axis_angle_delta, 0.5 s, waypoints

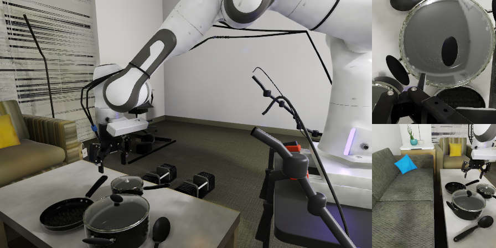R 708 164 267, 1 1 -100, 31 95 1, 87. Camera 212 778 596, 34 -91 -22, -94 -35 0

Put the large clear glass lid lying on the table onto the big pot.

position: -0.5 0.1 -0.2; rotation: -0.59 0.35 0.73 0.6; gripper: 8.7
